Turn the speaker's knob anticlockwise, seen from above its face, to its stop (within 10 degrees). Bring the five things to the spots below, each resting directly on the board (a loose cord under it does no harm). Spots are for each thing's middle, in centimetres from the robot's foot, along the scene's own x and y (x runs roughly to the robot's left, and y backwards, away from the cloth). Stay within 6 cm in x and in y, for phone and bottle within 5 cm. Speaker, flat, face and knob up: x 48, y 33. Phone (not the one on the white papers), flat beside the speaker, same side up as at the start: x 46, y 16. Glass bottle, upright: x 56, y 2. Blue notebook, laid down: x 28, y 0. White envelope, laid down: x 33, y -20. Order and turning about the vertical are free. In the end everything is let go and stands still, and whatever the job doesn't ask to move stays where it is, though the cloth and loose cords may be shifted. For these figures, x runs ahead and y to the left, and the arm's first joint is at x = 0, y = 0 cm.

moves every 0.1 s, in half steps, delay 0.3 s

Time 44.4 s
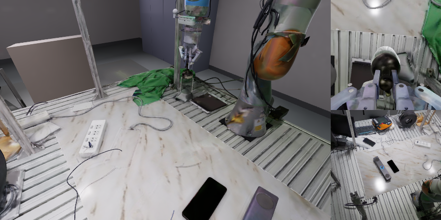C535 R528583463494600494569500427020e615457423

R457504355500494500490
R461510354500494500490
R464514354500494500490
R468518352499494499490
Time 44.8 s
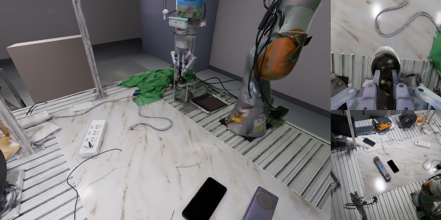C535 R518582436494600494569500427020e616457425

R468520352
R470524354
R471526355
R473528354
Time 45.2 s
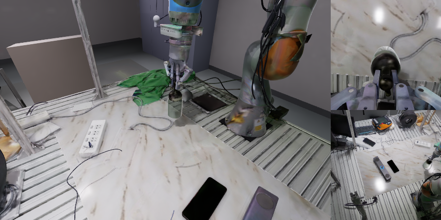C535 R510584408493600493569500428020e608457425

R473530354
R473532354
R474534355
R474540355
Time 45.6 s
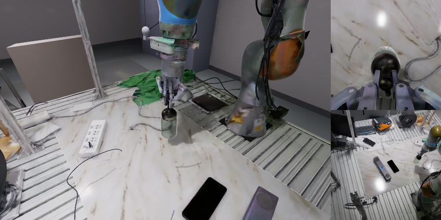C535 R504588380493600493569500428020e594457422

R474544358
R479546381
R485546404
R491546442
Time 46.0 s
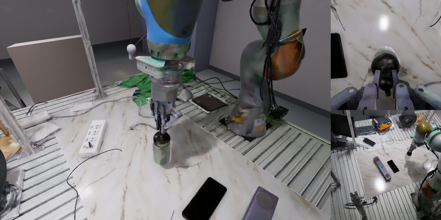C535 R498594353493600493570500428020e577461413

R498546469
R502536490
R503528497
R501516501
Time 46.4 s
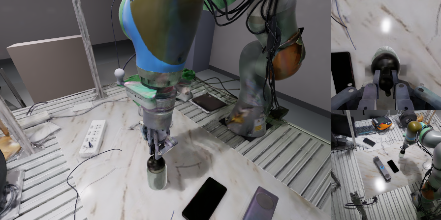C535 R495602337494600493571499429020e566466404

R501510501
R501504501
hold
hold
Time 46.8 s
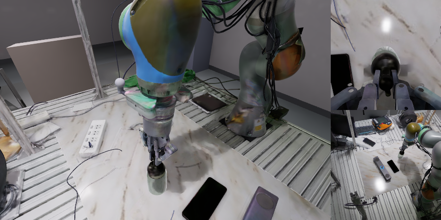C535 R495606336494600493571499429020e564468402

hold
R500502500500500500540
R500502500500500500540
R500502500500500500540
R501500501500500500529
R501500501500500500517
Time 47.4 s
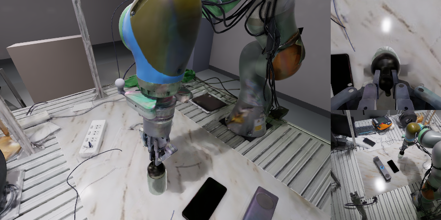C535 R495606336494600493571499429025e564468402

hold
hold
hold
R500482500
